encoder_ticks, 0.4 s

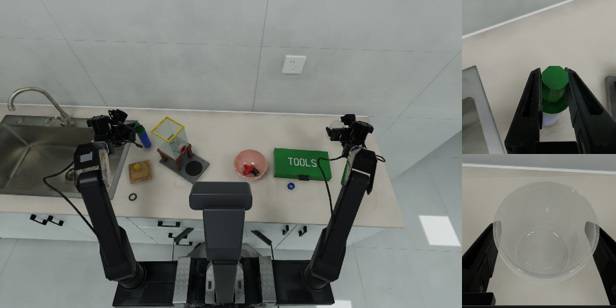R joints -24 133 -93 -20 24 -9, 585 -511 105, 88 3 -48, 3 -100 -1, 70. L joints 17 123 -83 -18 -42 18, 554 389 158, 80 -42 -43, -46 -89 2, 20. Camera -95 -14 981, 52 -1 -85, 0 -100 1
1777,3563,986,1825,2317,1944,70,2240,3453,1106,1840,1575,2258,20

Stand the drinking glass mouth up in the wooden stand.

1777,3563,986,1825,2317,1944,29,2242,3467,1131,1796,1570,2263,0
